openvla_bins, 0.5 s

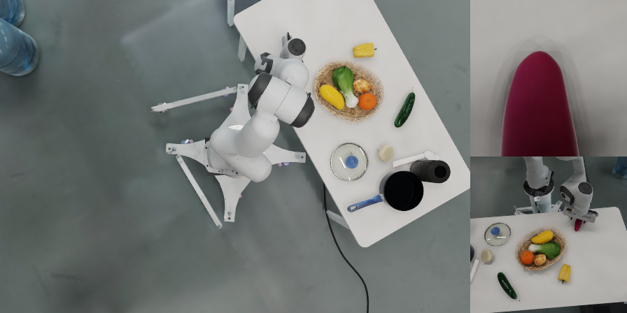R 224 -414 1972, -3 0 100, 8 100 0, 75. Camera 2008, 2 0 -100

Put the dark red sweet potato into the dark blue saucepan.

128 128 127 128 128 128 175
